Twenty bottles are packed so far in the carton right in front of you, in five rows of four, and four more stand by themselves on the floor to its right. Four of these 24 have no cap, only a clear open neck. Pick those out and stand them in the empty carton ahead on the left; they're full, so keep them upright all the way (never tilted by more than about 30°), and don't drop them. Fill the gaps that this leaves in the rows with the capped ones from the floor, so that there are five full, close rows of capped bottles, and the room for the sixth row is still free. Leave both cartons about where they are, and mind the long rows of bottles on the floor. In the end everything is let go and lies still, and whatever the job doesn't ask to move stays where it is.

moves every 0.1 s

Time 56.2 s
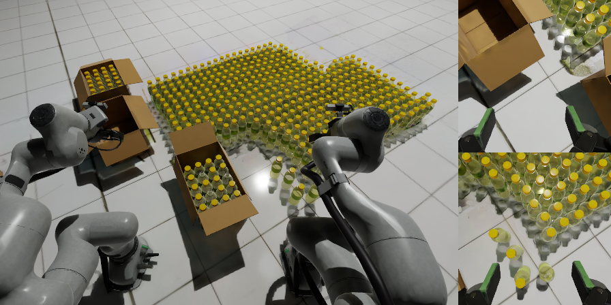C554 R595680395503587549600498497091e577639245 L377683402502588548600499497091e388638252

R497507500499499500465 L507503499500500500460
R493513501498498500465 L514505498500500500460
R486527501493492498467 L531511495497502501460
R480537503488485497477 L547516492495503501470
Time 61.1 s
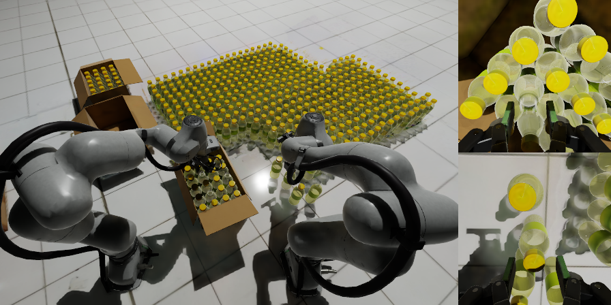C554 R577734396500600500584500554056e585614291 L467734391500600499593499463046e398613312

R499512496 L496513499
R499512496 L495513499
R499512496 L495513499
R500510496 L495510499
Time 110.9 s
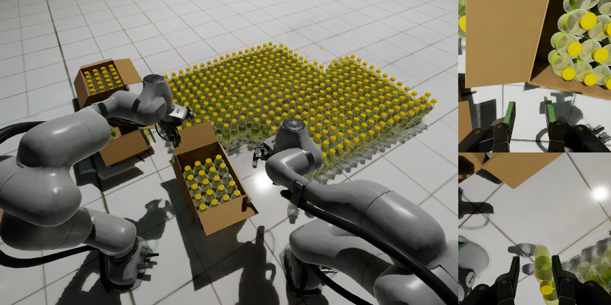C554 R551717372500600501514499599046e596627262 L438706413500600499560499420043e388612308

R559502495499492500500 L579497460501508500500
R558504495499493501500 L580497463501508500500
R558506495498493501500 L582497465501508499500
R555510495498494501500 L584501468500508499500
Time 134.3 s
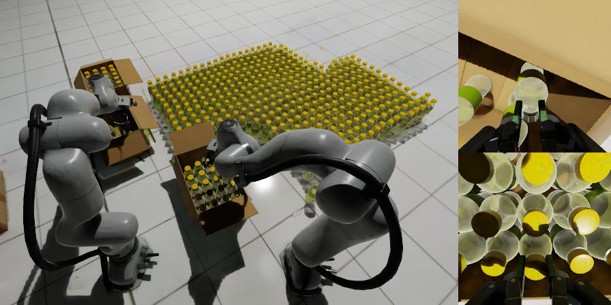C554 R497736389499600500461500592030e570613313 L355738464500600500584500445025e381625357

R497505500 L498500504
R498504500 L498499504
R498503500 L499499504
R498503501 L499499504
R498503501 L499499504
R498503501 L499499504
R498502501 L498499504
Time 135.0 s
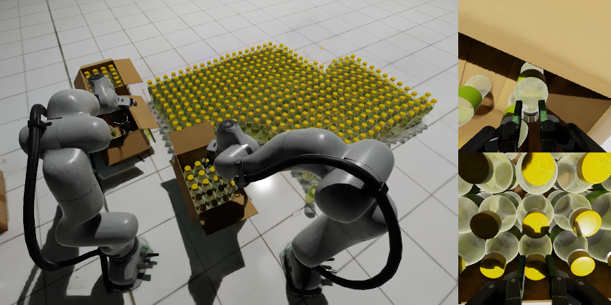C554 R497736389499600500460500592030e569613313 L354738464500600500584500445025e381626357

R498502501 L498499503
R498502501 L499500502
R498501501
R498501501
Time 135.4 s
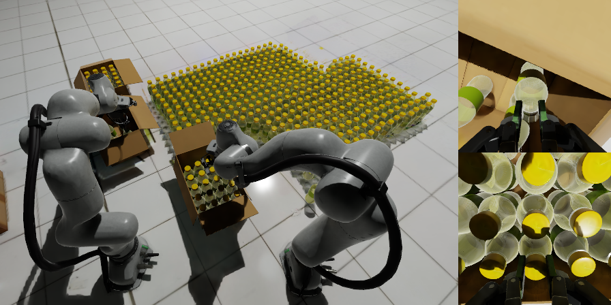C554 R497737389500600500460500592030e569613313 L354738465500600500584500445025e381626358

R498501501
R498500501
hold
hold
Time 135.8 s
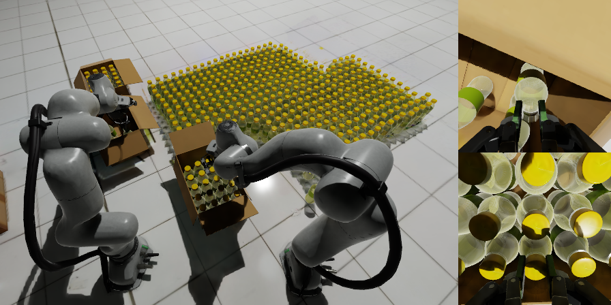C554 R497737389500600500461500592030e569613313 L354738465500600500584500445025e381626358

hold
hold
hold
hold
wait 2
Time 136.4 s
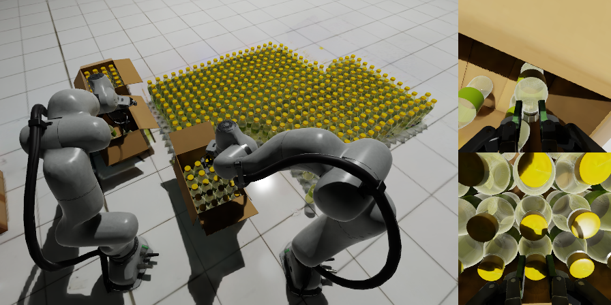C554 R497737389500600500461500592030e569613314 L354738465500600500584500445025e381626358

hold
hold
hold
hold
R501500498499500500514 L500500500500500500531
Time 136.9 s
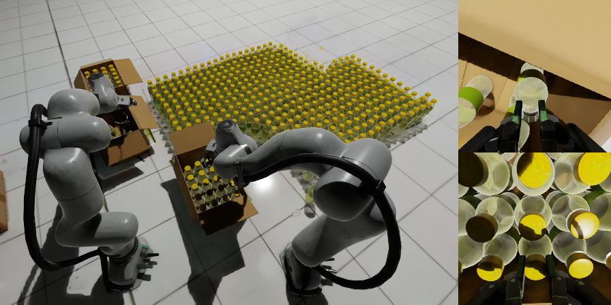C554 R496737389500600500461500592030e569613314 L354738465500600500584500445025e381626358

R501500498499500500510 L500500500500500500531
R501500498499500500510 L500500500500500500531
R501500498499500500510 L500501498500500500521
R502501498 L500503497499500500511
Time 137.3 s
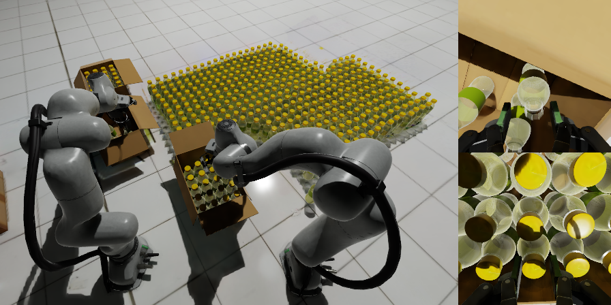C554 R496736390499600501461499592040e569613314 L354737466500600500584500445056e381626358

R503503496 L500504497
R503503496 L500503497
R503503497 L500503498
R503503497 L500503498
R502503497 L500503498
R502503497 L500503498
R502503497 L500503498
R502503497 L500503498
R502495497 L500495499
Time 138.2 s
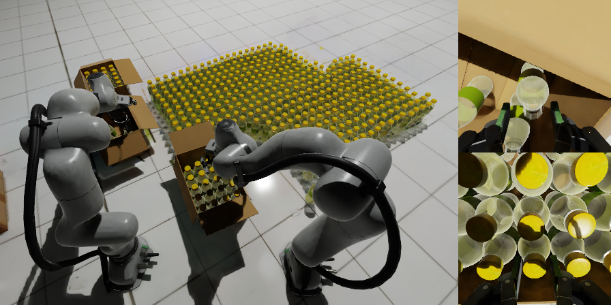C554 R496736390500600500461500592040e569613314 L354737465501600500584499445057e381626358

R502486497 L500487499
R502471498 L500471499
R501457498 L499455499
R504441498500501501500 L499439499
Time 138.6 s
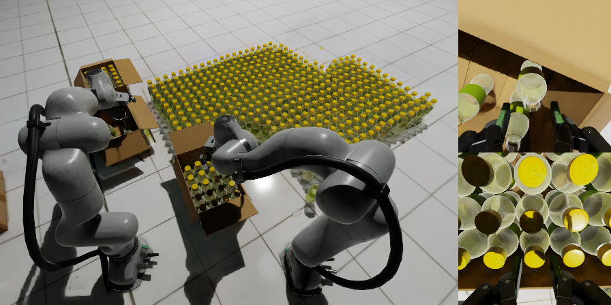C554 R496729390501600500461501592040e570613311 L355731465501600499583498445057e381625356

R506430498500502501500 L498429498501500501500
R514426499500506502500 L504432495502501500500
R521426501500509502500 L510438492
R533434504500514503500 L530453483502503500500
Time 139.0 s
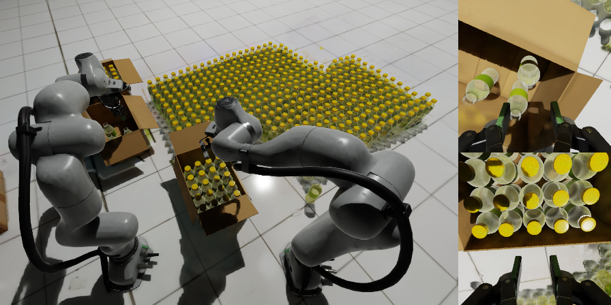C554 R500708391502600501466500594040e576612303 L357711465503600501583498444057e382621349

R542442506499518503500 L549465476502504499500
R553455508499520503500 L567477469503505498500
R559465510499521503500 L577486463503504497500
R564477511499522503500 L582493458504504496500
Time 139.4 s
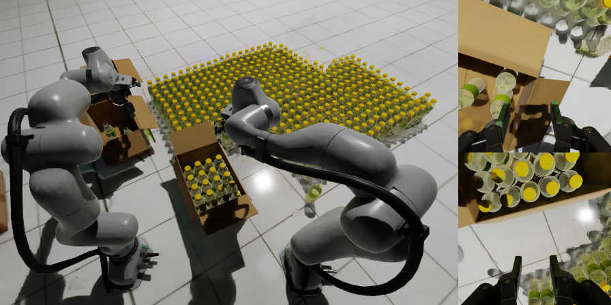C554 R516693396502600501485499599040e581612296 L376704459507600502578496438057e384617340

R567485512499522502500 L582496457505503495500
R569494512499522502500 L581499458507503494500
R571500512500522501500 L579500459507503494500
R573504510500522500500 L579501460507502494500
